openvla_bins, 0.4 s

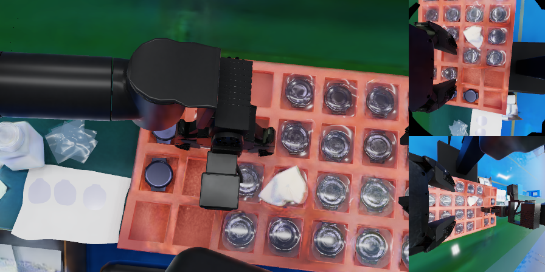R 270 48 772, -63 11 77, 10 -97 22, 73. L 32 21 907, 1 26 96, -100 -8 3, 76. Camera 906, 0 -22 -98

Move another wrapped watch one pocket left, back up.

128 128 128 128 128 128 226 132 141 130 132 128 128 235
